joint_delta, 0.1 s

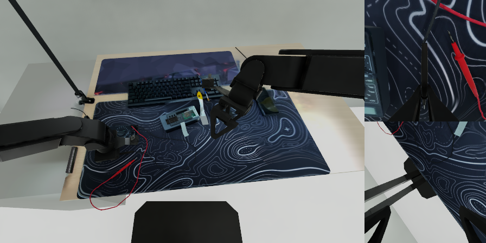R joints -71 38 97 -102 -105 -6 69, 434 -85 205, -40 32 -86, 67 -53 -52, 99. L joints 46 -51 -92 91 40 -24 -52, 422 272 21, 1 -1 -100, -98 -18 0, 9. Torso joints 40. Base. Camera 221 25 601, 51 0 -86, 0 -100 0

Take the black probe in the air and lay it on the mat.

R500500500500500500500501 L498501499496497500500491 B500500500
